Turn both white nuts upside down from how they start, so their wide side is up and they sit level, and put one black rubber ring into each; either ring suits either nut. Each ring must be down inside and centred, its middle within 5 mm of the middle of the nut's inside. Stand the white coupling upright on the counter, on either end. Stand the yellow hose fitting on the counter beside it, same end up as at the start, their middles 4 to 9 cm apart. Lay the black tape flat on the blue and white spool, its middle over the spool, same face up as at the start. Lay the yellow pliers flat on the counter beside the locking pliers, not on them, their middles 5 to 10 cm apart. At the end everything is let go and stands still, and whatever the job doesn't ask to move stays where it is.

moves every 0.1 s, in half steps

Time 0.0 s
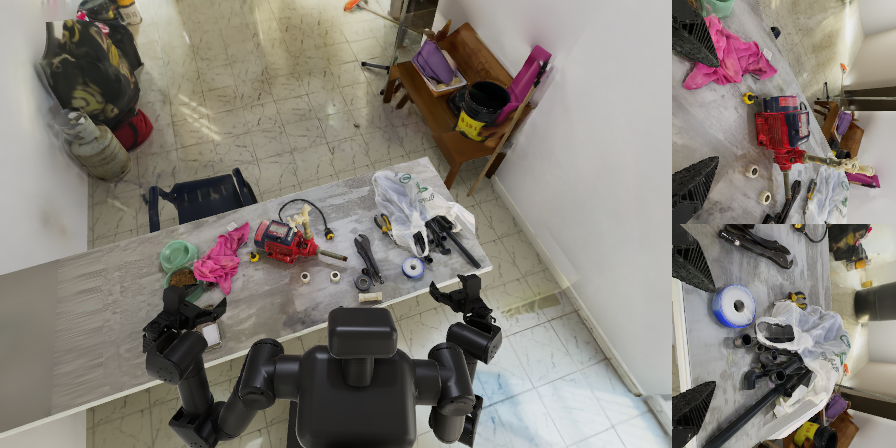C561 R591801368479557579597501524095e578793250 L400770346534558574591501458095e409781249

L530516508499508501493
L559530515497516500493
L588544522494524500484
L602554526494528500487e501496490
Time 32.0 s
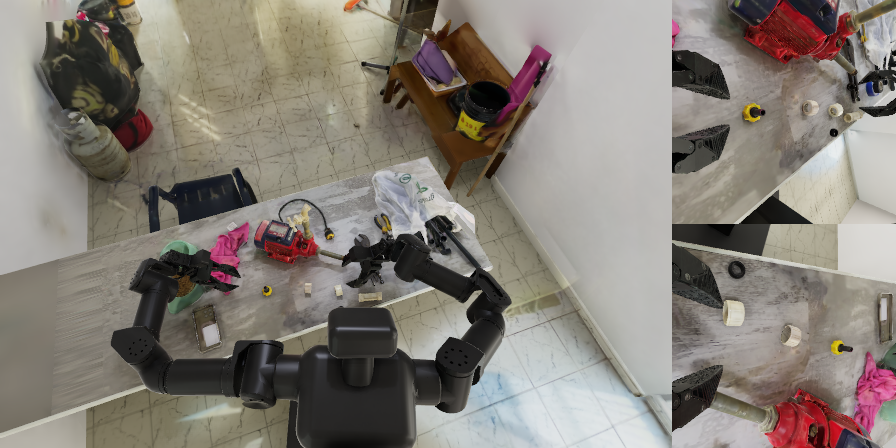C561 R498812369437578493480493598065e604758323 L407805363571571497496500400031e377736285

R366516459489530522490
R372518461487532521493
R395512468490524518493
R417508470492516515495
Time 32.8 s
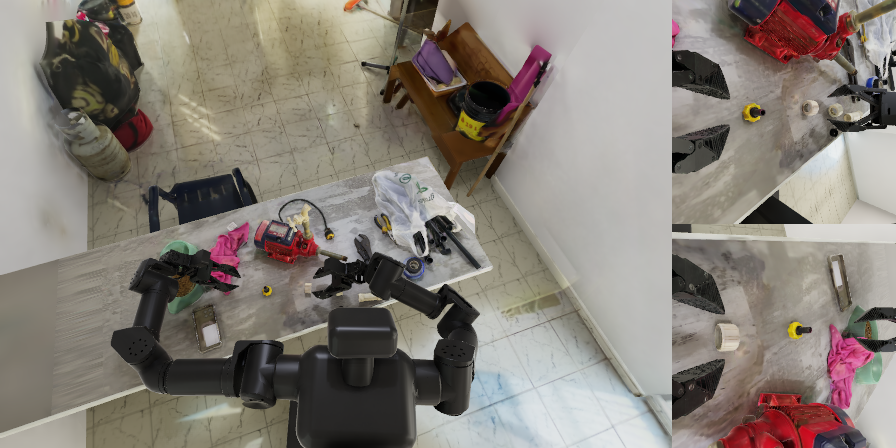C561 R472816362426567503505500600054e588776318 L407805363571571497496500400031e377736285

R497496500
R499496501
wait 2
R486522501
R473546503
R471554496
R474548496
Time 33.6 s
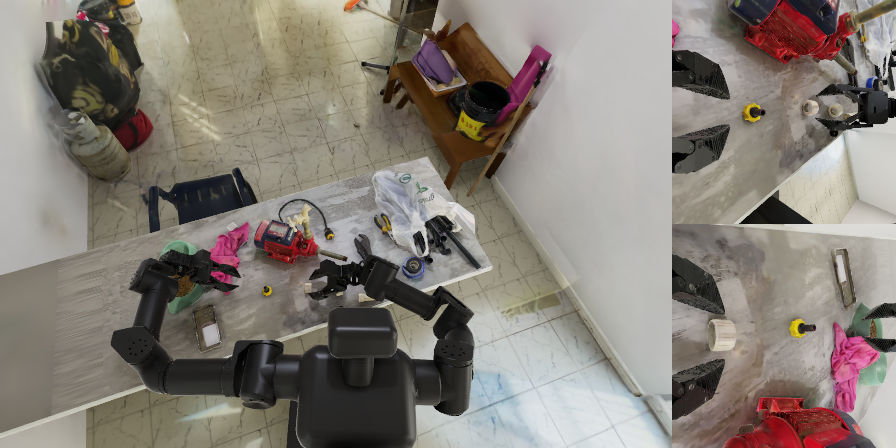C561 R467823363426567504505500600054e585777317 L407805363571571497496500400031e377736285

R486526498500500500471
R497512497499500499471
R500504500500500500478
R500502500501500499488
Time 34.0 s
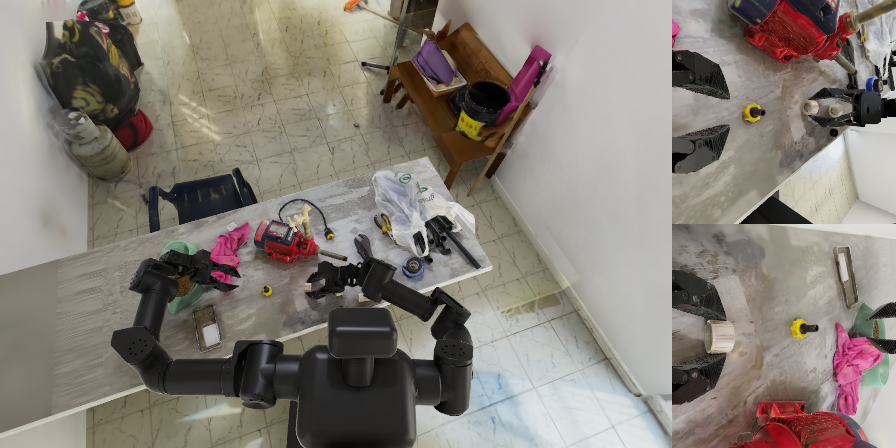C561 R466825363426567504505500600038e583778317 L407805363571571497496500400031e377736285

R501502499501500499488
R501502499499500499488
hold
hold
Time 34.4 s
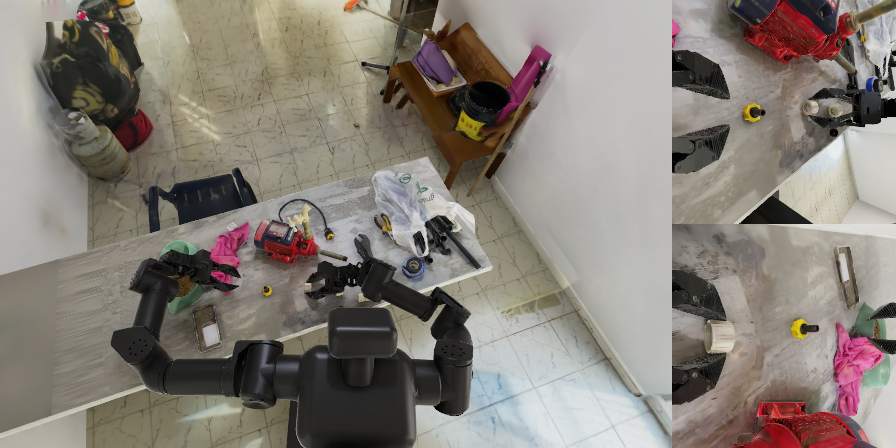C561 R466825363426567504505500600038e584777318 L407805363571571497496500400031e377736285

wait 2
R500480500512488495490
R500460500526474491490
R500466503550450486490
R502488504565434480490
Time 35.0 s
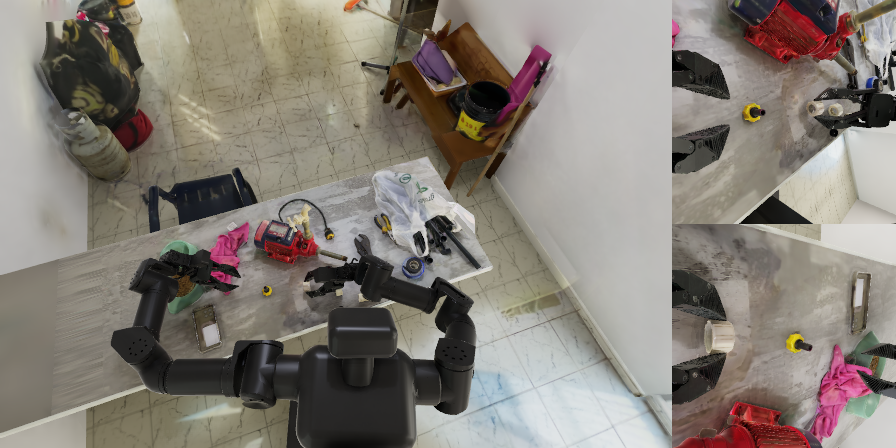C561 R466820363430572503478475594038e586770325 L407805363571571497496500400031e377736285

R506502502571428477490
R507504507572428476490
R507504507571430474490
R506502505571430474490e494444534
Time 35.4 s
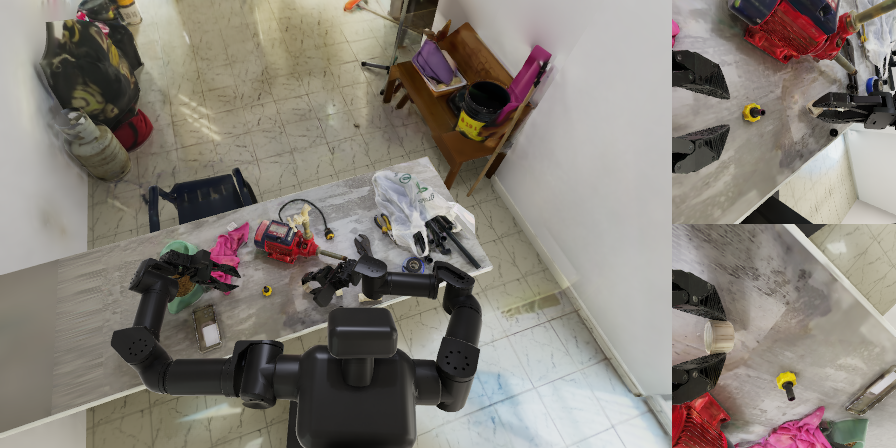C561 R466821363441580509431444546038e587756334 L407805363571571497496500400031e377736285

R504500504571428477490e490448529
R501502501568430477490
R502502504569430476490
R499500501569428476490
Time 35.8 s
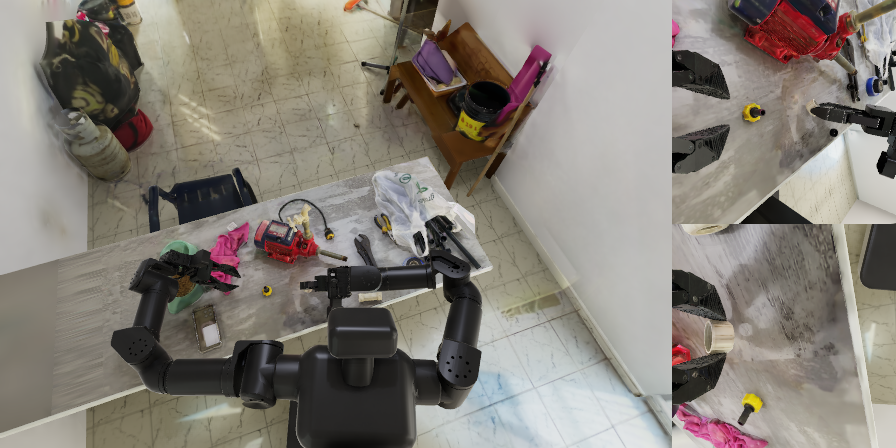C561 R467822364446582522416451476038e584745340 L407805363571571497496500400031e377736285

R501500501569428476490
R500498500569428476490e480454517
R500500497564434479490e484464512
R500502494556442482490
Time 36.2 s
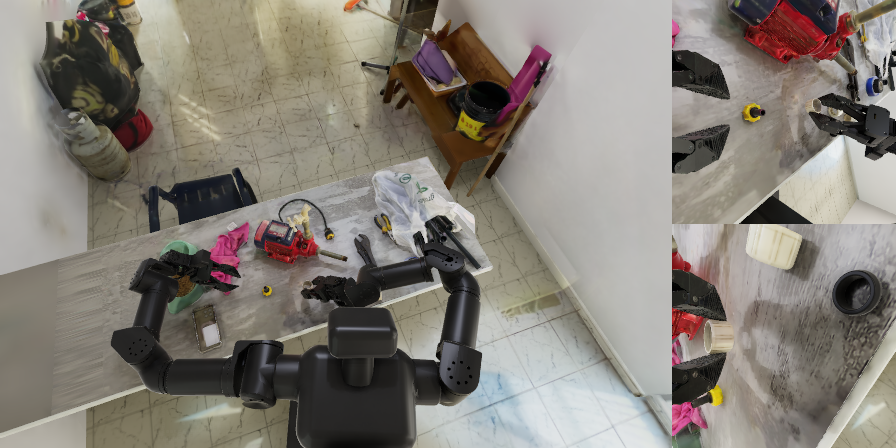C561 R467822365445576535438490423038e580737343 L407805363571571497496500400031e377736285

R501520493532466488490
R501534496511486494490
R500526497503496497515
R501512496500500500515e503516497
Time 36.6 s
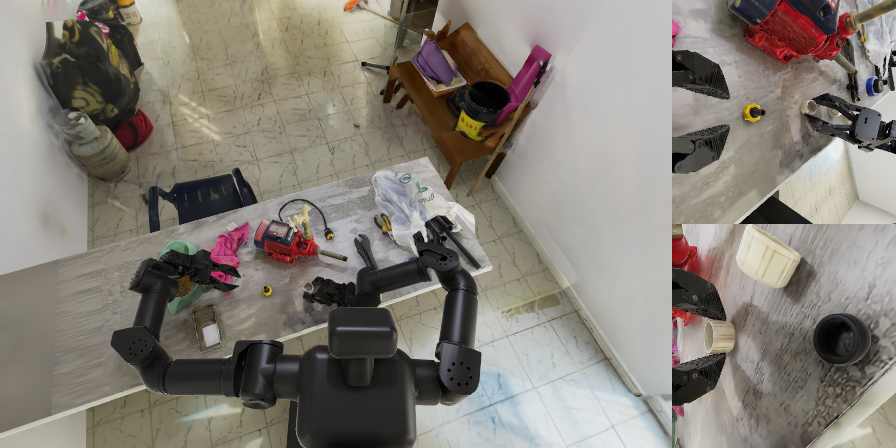C561 R467826364444574536446501416043e578736344 L407805363571571497496500400031e377736285

R498502496500500500512e505512497
R501502496499500499505
hold
hold
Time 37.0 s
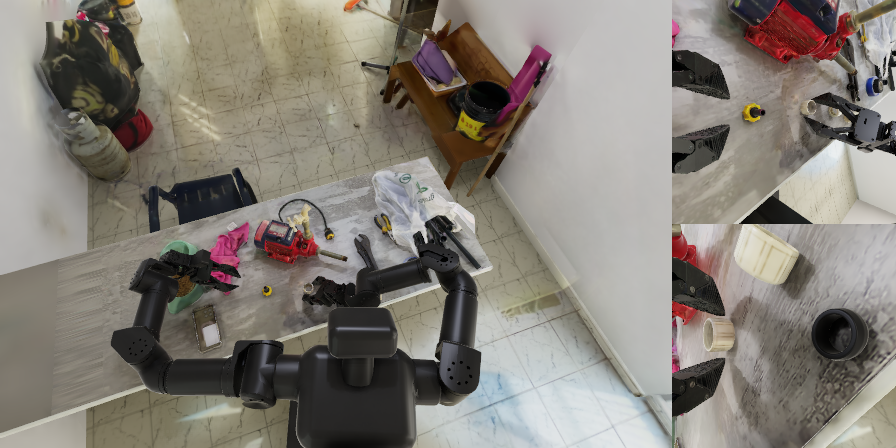C561 R467827364444575536446500416051e579736343 L407805363571571497496500400031e377736285

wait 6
R511476494
R525450487500498500500
R553448491501474501500
R579462498501452501500
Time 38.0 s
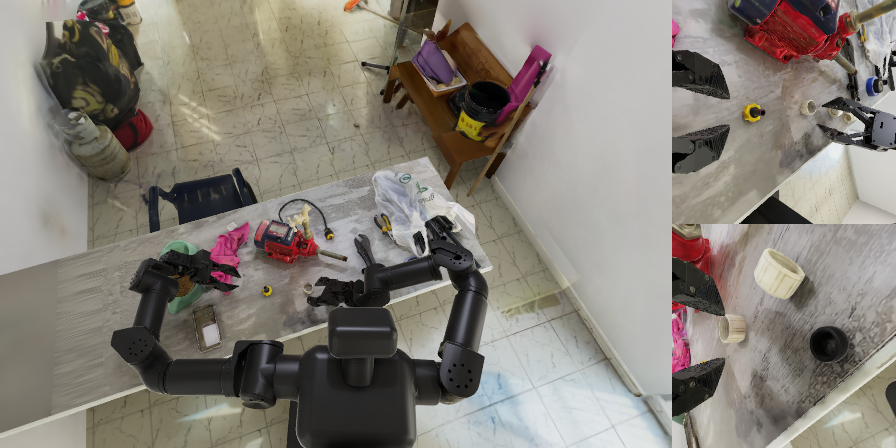C561 R473819359438574526460498408051e587730342 L407805363571571497496500400031e377736285

R603480516504448498500
R602484518504446498500
R600488517503448497500
R595488520501450499500e555482468
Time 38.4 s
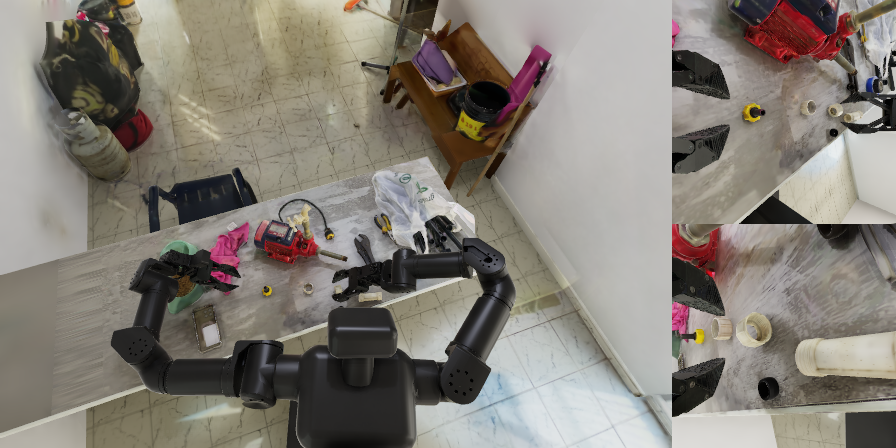C561 R492816359433574498502499400051e602720336 L407805363571571497496500400031e377736285

R573492517501462499500e537496476
R555496514501476499500
R526498504500486500500
R509500508
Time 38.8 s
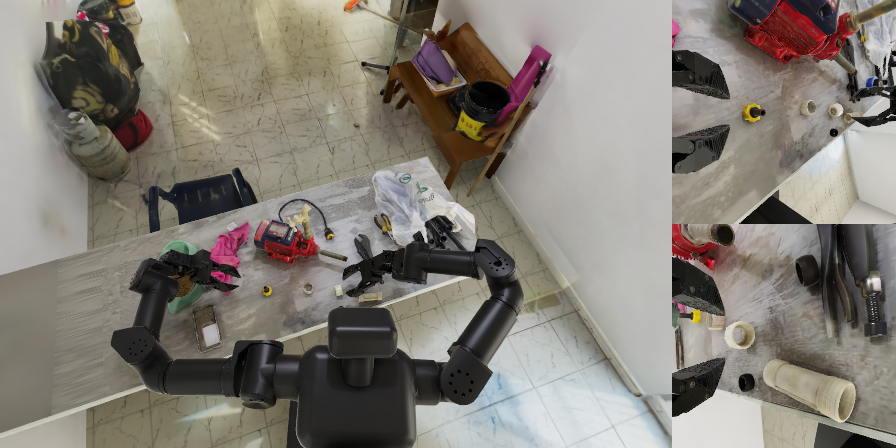C561 R501815361435575487519500402051e606720333 L407805363571571497496500400031e377736285

hold
hold
hold
R489524498500498500506
R476546497500494500506
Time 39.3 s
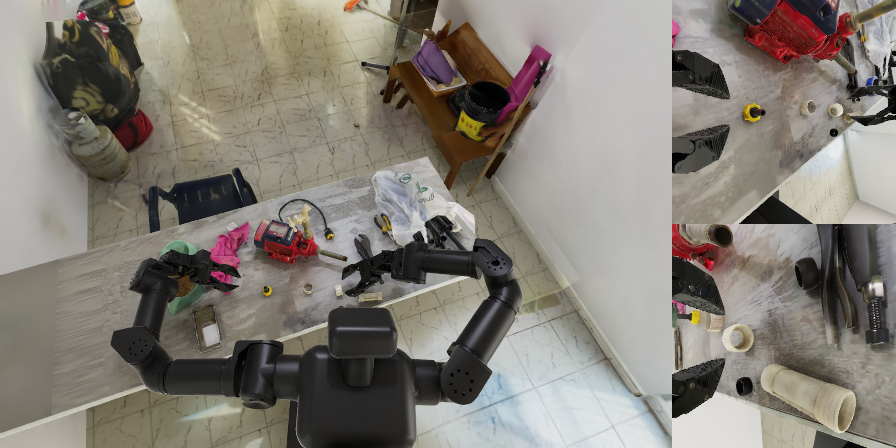C561 R499818362435575487520500402054e605721334 L407805363571571497496500400031e377736285

R474554490
R477548490
R488528492500500500469
R497510495500500500468
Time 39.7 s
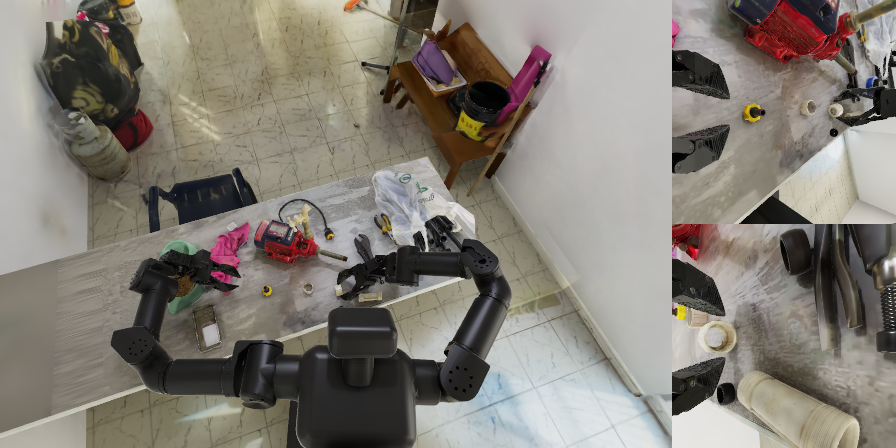C561 R496825361435575486521500402044e600726337 L407805363571571497496500400031e377736285

R500500497499500501476
R500500497499500501488
R500502500500500500488
R500500500500500500488
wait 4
R497478503492514501490
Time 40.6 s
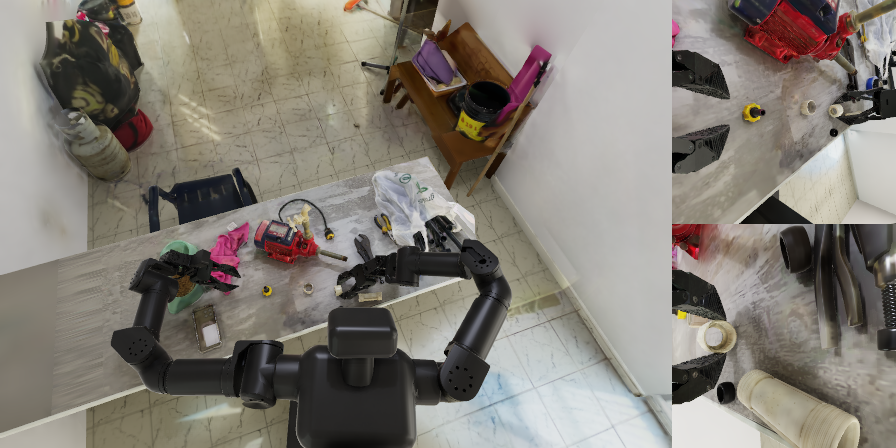C561 R496825360435574486519498402038e601726336 L407805363571571497496500400031e377736285

R498456506483528501490
R492460515472552505490
R490480520461572505490
R492496512454576507490
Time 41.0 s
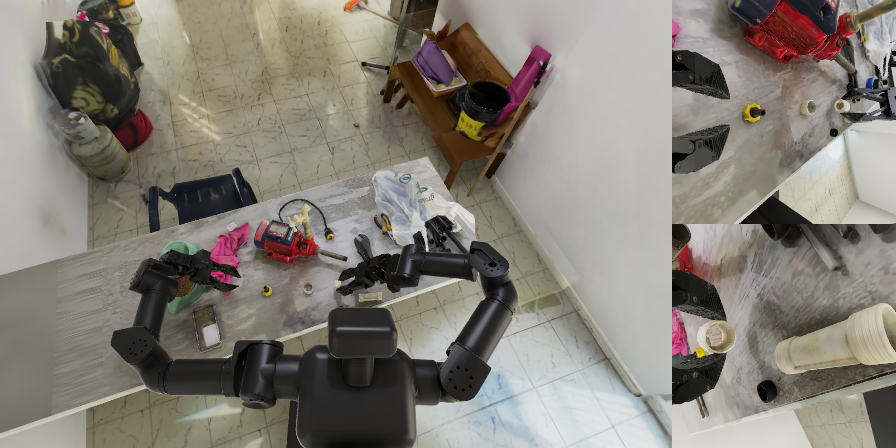C561 R494819364429570498477474406038e605726334 L407805363571571497496500400031e377736285

R491496510454578507490
R494500510449578506490
R492500506445576508490
R493500505442576508490e518552476
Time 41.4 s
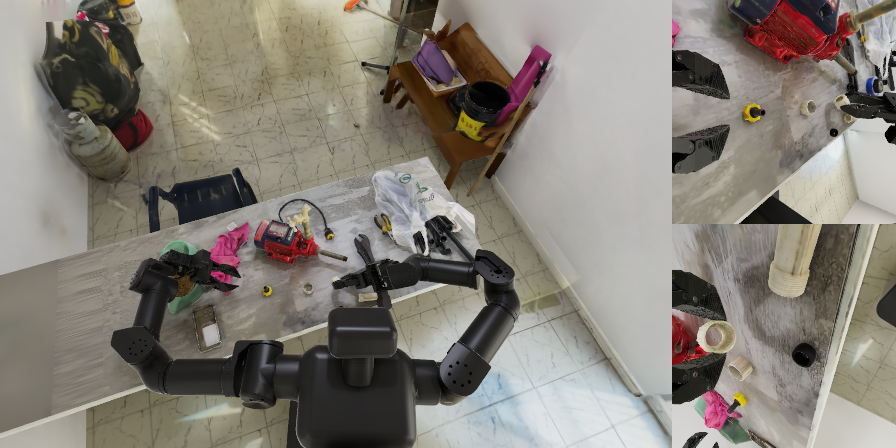C561 R493819367430570514434443451038e609733330 L407805363571571497496500400031e377736285

R494502500438574509490e515554474
R494506495433570510490
R495508493430568510490
R495506493430566513490
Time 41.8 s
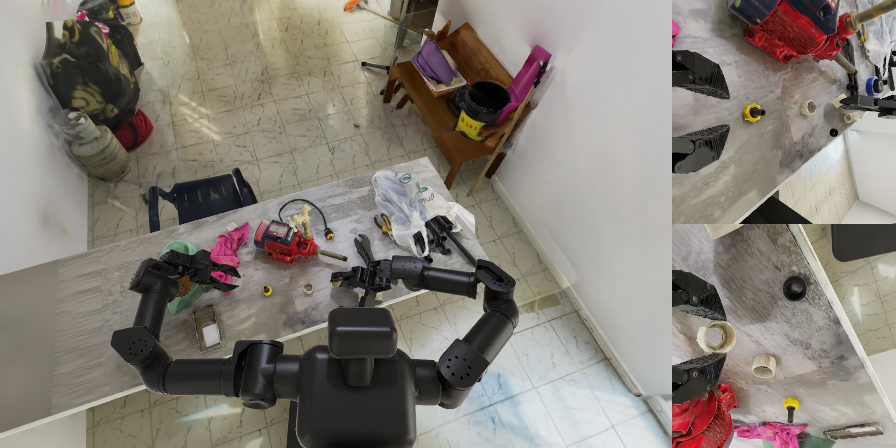C561 R492819367433573514431432523038e611742326 L407805363571571497496500400031e377736285

R498508490427564516490
R498508490426564514490e504550474
R498506490427564513490e500552473
R493506486427562516490
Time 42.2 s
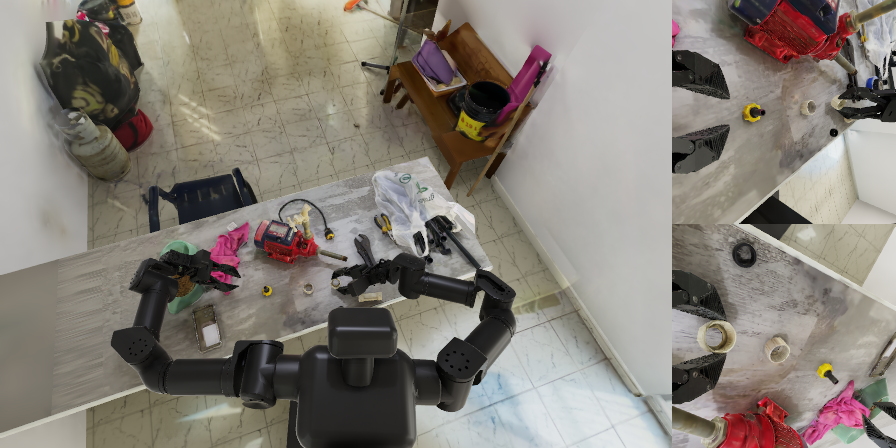C561 R493821366431572508464457582038e611751322 L407805363571571497496500400031e377736285

R495506488427562516490
R495506493434558514490
R496506496443550513490
R496522499466528508490
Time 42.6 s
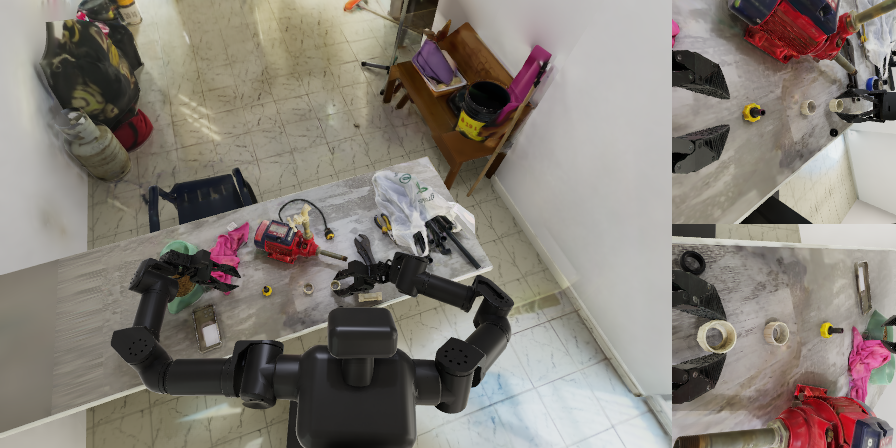C561 R492823364426568504502497600038e610758319 L407805363571571497496500400031e377736285

R499536501490510502490e489532485
R497524497497502500516e492524488
R497508495497500500516
R499500499500500500512
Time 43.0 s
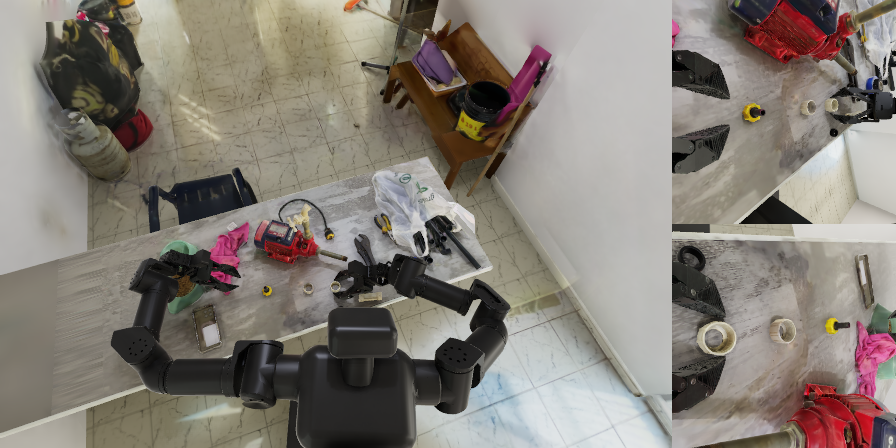C561 R492826364426568504505500600049e608761317 L407805363571571497496500400031e377736285

R500500500500500500505
hold
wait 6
R518470500
R537440498
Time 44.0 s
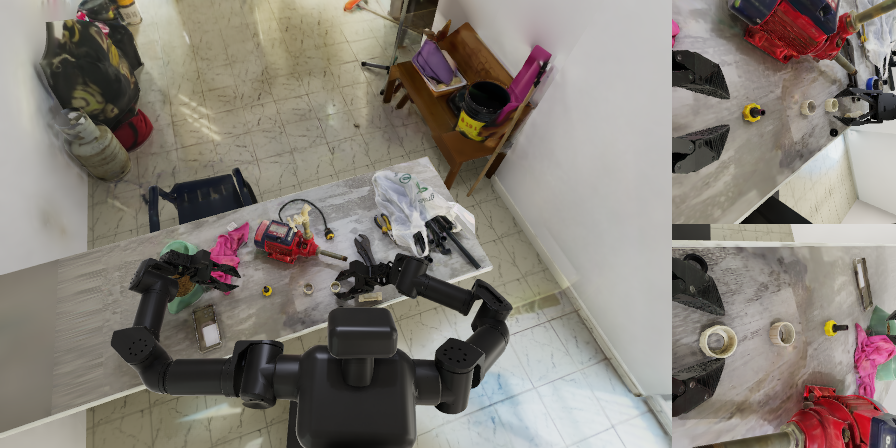C561 R494823363426568503504501600052e610760317 L407805363571571497496500400031e377736285

R557432535501514499500
R569442564500524494500
R571468592498536493500
R565486611498544493500e495506503
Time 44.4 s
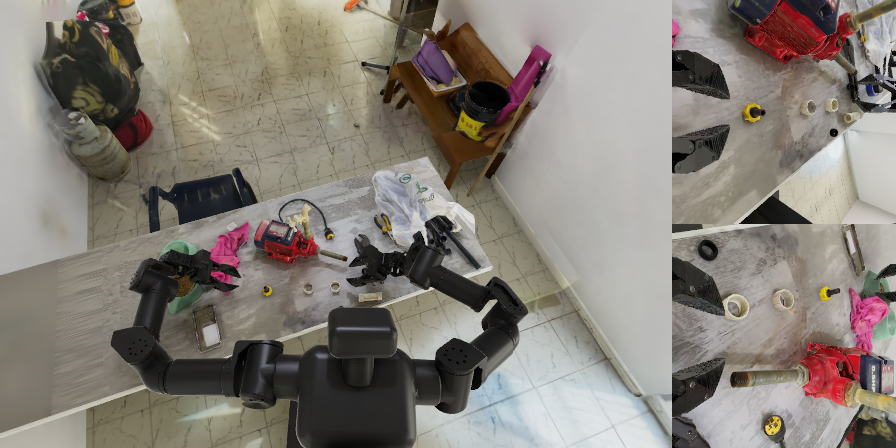C561 R508814377431571516525502597052e615754316 L407805363571571497496500400031e377736285

R565500614495546490500e479518511
R558500610494544492500
R558500610494544492494
R558498613494546492494
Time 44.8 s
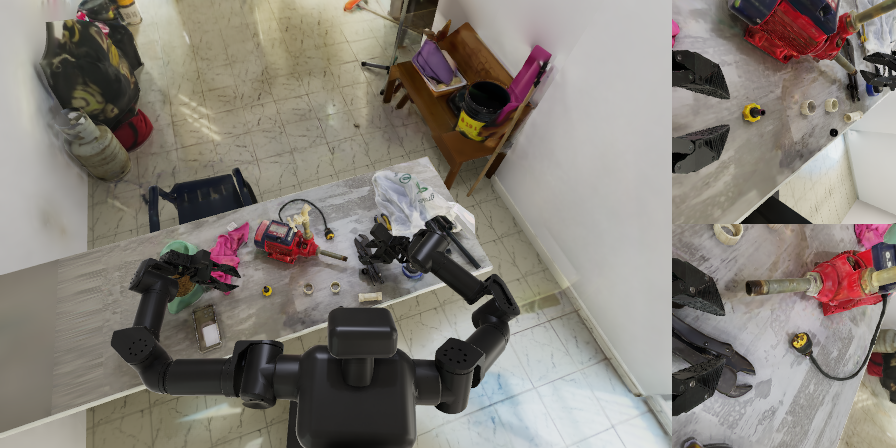C561 R522816400446577534556503583049e609757320 L407805363571571497496500400031e377736285

R557494614495546493488
R555494613495544493491e439512539
R555496610495544493486e432506544
R548496606495544493490
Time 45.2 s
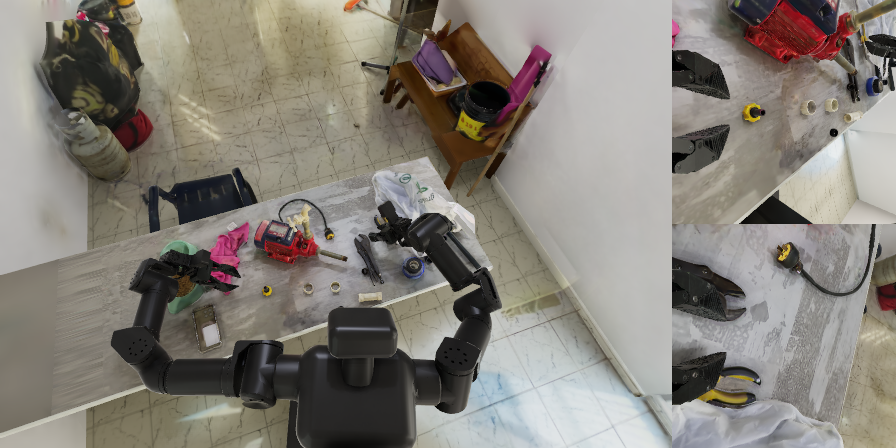C561 R536817423465582546580500560036e598758328 L407805363571571497496500400031e377736285

R538494584497534495489
R524490567497524497493
R512496535499512499500
R501494514
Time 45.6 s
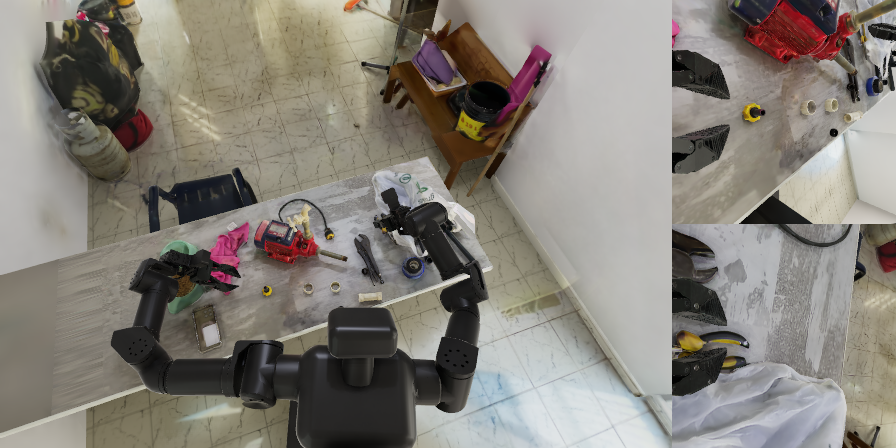C561 R540816434474583549588499547028e589755334 L407805363571571497496500400031e377736285

R500496503
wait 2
R496524507500498500500
R495550512500494500500
R498560506
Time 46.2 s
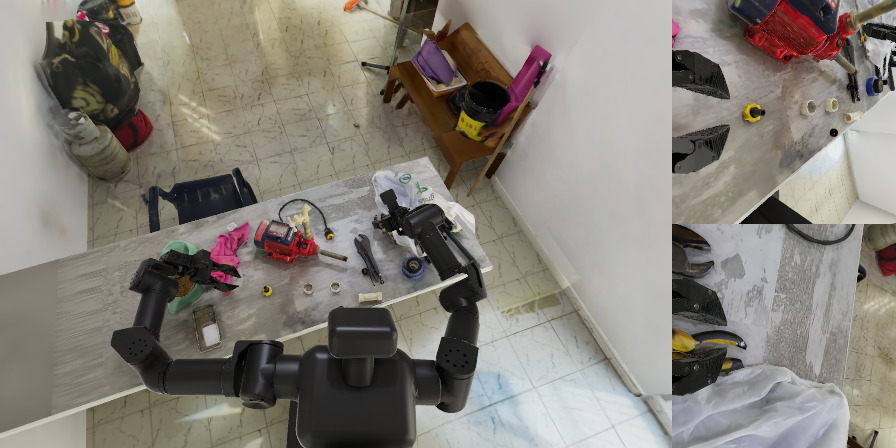C561 R540822436473583549587500549027e588756334 L407805363571571497496500400031e377736285

R498552506
R496530502500500500473
R498514496499500499473
R500504497499500499482
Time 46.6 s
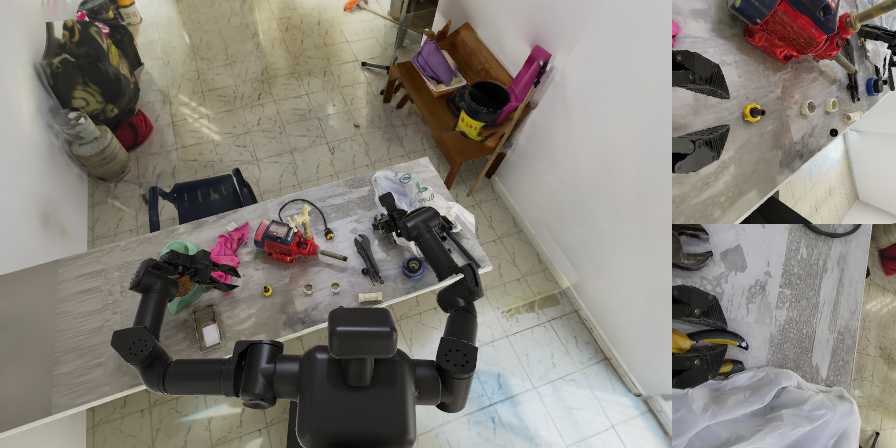C561 R539826437473583549587499550019e587757334 L407805363571571497496500400031e377736285

R500504497500500500482
R500504497500500500482
R500504497
R500504497
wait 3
R490476491
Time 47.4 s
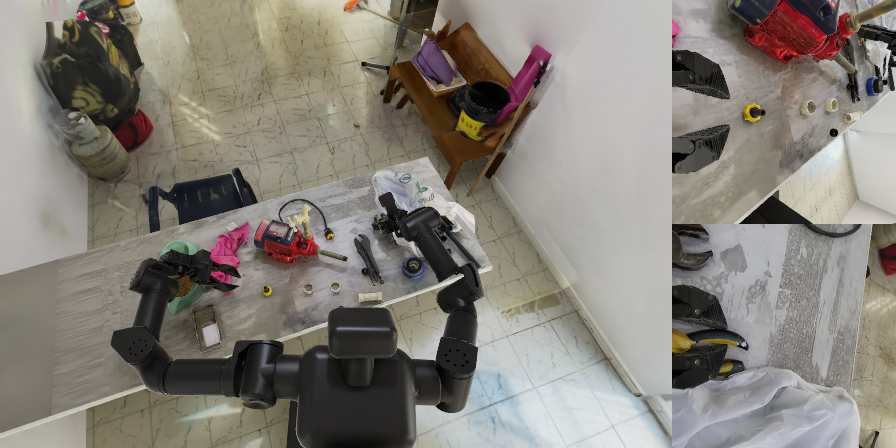C561 R539826436473583549587499549019e587757333 L407805363571571497496500400032e377736285

R479448481
R464424460507494507490
R458414442513492509490
R491470417506496502490
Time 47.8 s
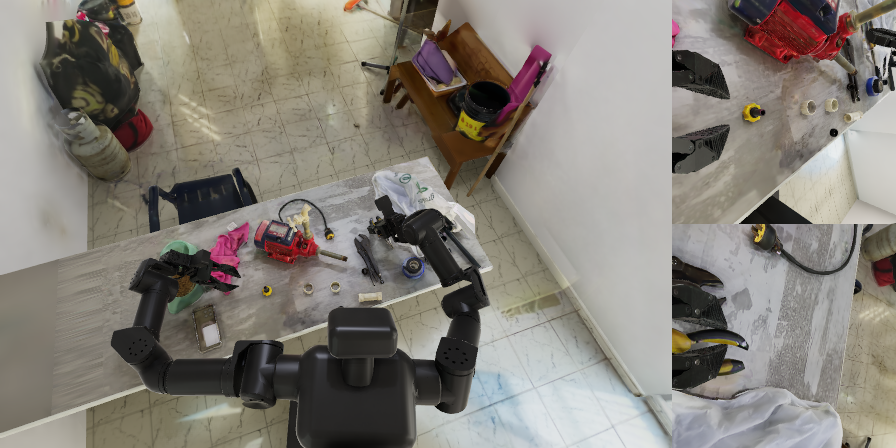C561 R533814425469581550585500552019e592761329 L407805363571571497496500400032e377736285

R514514411500502500490
R531546426494506498490
R531552447494506498490
R520542478e527504479
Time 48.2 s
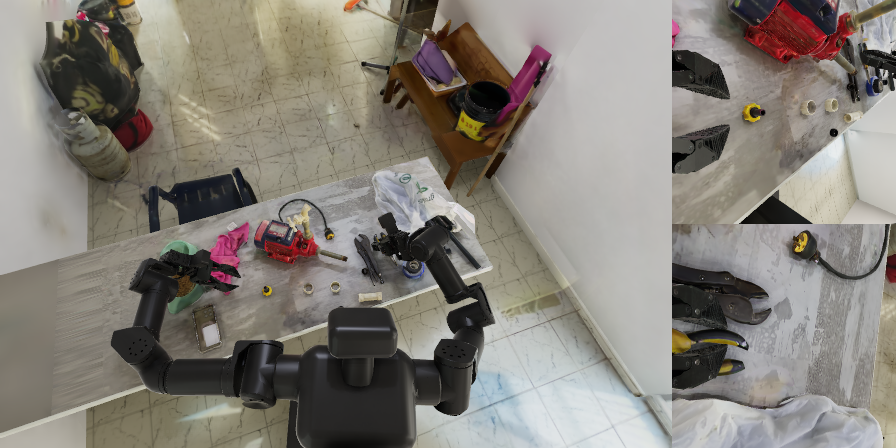C561 R537823411472583548587501550019e597769319 L407805363571571497496500400032e377736285

R507532495e524492491
R510514506503502497514
R507498507503502497505
R506496505
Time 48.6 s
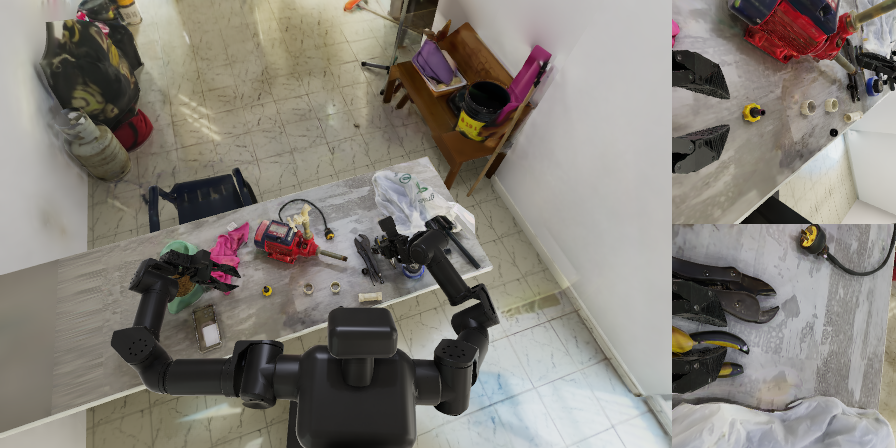C561 R538826410473583549587500549025e599769318 L407805363571571497496500400032e377736285

R503496505
R502496504
R503496505
R502496504
R502496504
hold
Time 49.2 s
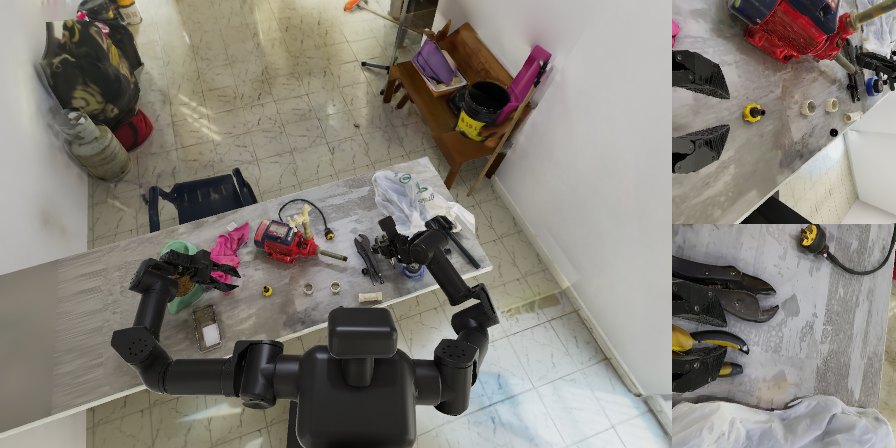C561 R538826411473583549587499549024e599769318 L407805363571571497496500400032e377736285

hold
hold
hold
R501470493500496500500
R503442484499494499500
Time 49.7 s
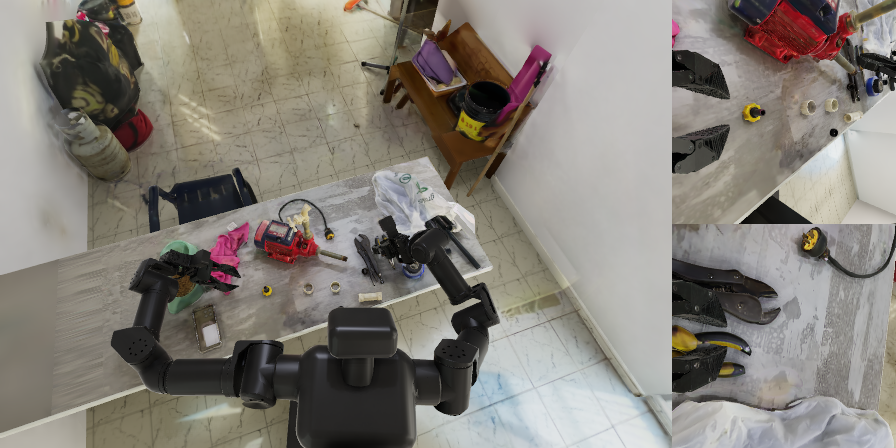C561 R538823409473584547586499550024e600767319 L407805363571571497496500400032e377736285

R496446480501474493505
R484468473499452486505e543422530
R488484465497444479508e543404536
R491484471500442479506
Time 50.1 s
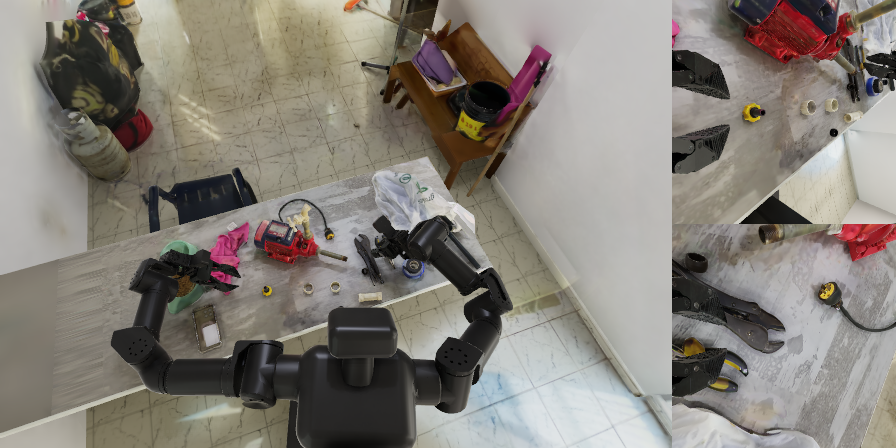C561 R534818402466587535564495576030e606754325 L407805363571571497496500400032e377736285

R488488468497440479507
R485490463497438479505
R482488463499432477506
R482492457497428476500
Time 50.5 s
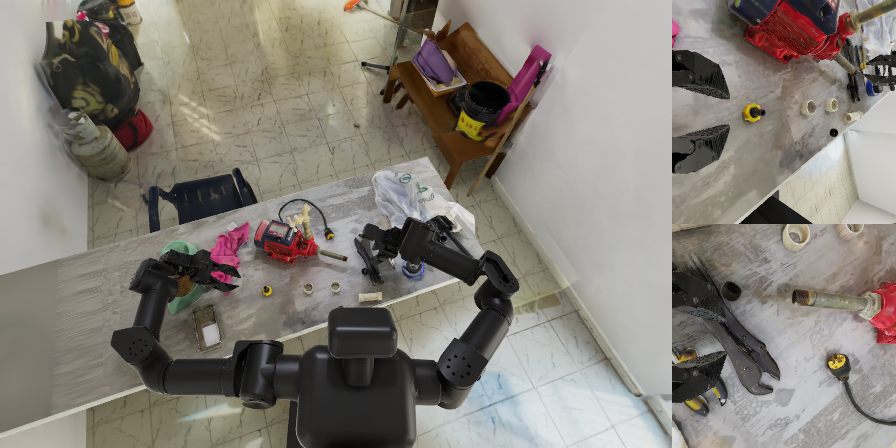C561 R530817394467593515520491598037e607738331 L407805363571571497496500400032e377736285

R482492457497428473500
R479492457496428475500
R478492459496430478500
R482494463497434479500e467474522
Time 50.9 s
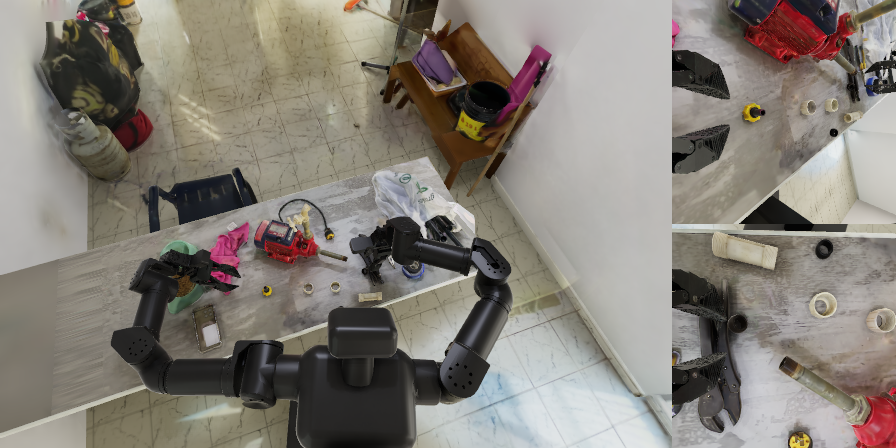C561 R526815384480598498467495594038e601727336 L407805363571571497496500400032e377736285

R485496468497448482500e471488517
R486500474496462486500
R491500486498480493500
R497500497
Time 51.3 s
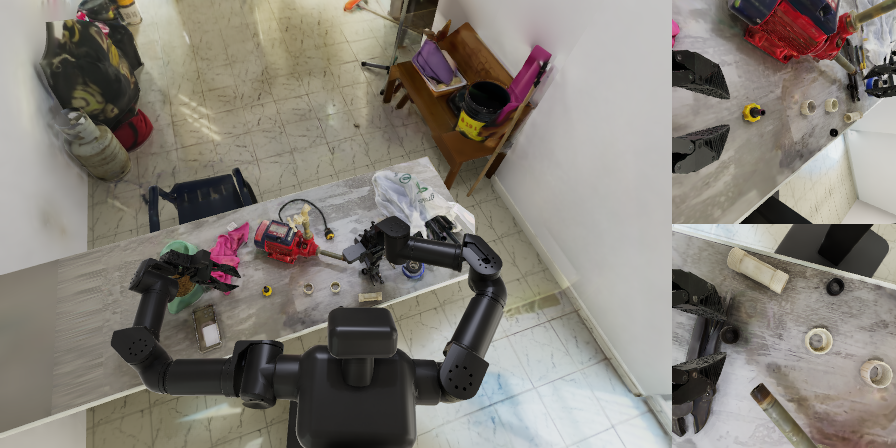C561 R523815381488599493447500584038e597725339 L407805363571571497496500400032e377736285

hold
R501502496
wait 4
R501526499
R500552497
R500562494
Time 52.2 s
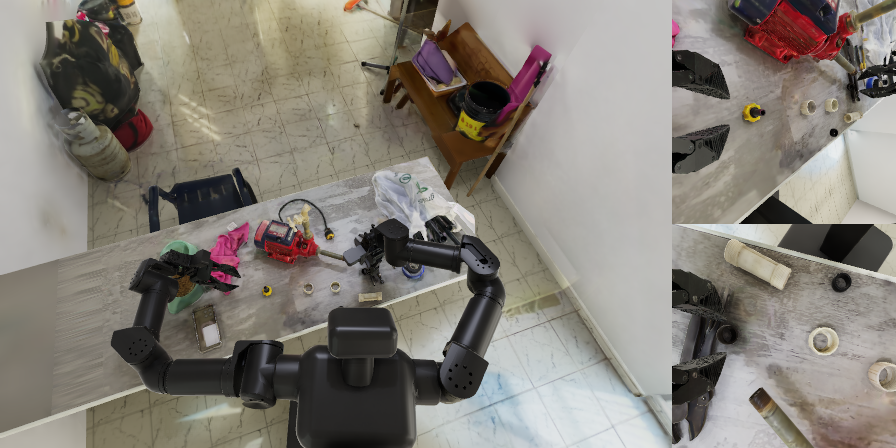C561 R523821381489599494446499584038e596728339 L407805363571571497496500400032e377736285

R498554493
R498530496497500500476
R498512496497500500476
R499502499500500500482
